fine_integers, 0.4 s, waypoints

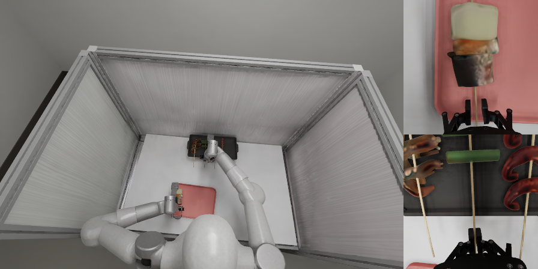R 549 37 88, 10 15 -98, 2 -99 -15, 3. L 213 191 28, 3 -5 -100, 13 -99 5, 16. Camera 77 45 1312, 48 2 -88, 8 -100 2
54886,3677,8828,-29904,-193,-1513,257,21289,19067,2821,30849,1950,391,1649

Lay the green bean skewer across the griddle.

54742,3716,7759,-29946,-211,-1453,0,21412,18996,1559,30845,1959,364,1508
